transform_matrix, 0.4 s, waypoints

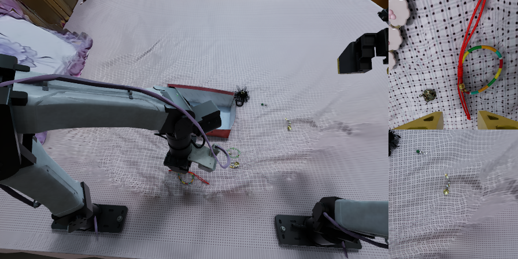R 275 -356 314, 50 -1 -86, 0 -100 1, 94. L 155 55 61, 0 1 -100, -98 18 0, 23. Camera -69 -5 548, 59 6 -81, 6 -100 -3
right matrix: 0.864 0.000 0.503 0.275 0.006 -1.000 -0.010 -0.356 0.503 0.012 -0.864 0.314; gripper: 0.094
left matrix: -0.179 -0.984 0.003 0.155 -0.984 0.179 0.007 0.055 -0.007 -0.002 -1.000 0.061; gripper: 0.023

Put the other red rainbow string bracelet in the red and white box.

left matrix: -0.179 -0.984 -0.003 0.152 -0.984 0.179 0.012 0.046 -0.012 0.005 -1.000 0.021
